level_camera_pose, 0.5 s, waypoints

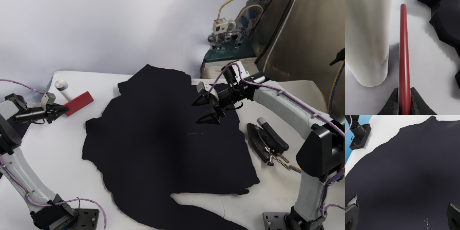R 85 595 358, -85 49 -19, -6 27 96, 88. L -526 759 479, 70 50 52, 66 -16 -73, 9. Camera 816, -1 86 50, 100 1 0
R521649339415549481494527596088 L369690370570550552566484427009

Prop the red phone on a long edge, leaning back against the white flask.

R521649339415549481494527596090 L368694369570550551566482427000
